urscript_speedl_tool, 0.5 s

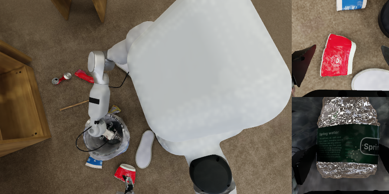R -274 1134 -41, -4 99 -11, -54 -11 -83, 84. L -143 968 -334, -48 86 19, 20 -10 97, 94. Camera 1180, 0 98 18, 100 0 0

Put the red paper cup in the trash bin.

speedl(in_tool([0.000, 0.000, 0.000, 0.00, 0.00, 0.00]), a=5) # right
rq_move(80) # right
speedl(in_tool([-0.016, 0.013, 0.189, 0.00, -0.23, 0.34]), a=5) # left
rq_move(4) # left
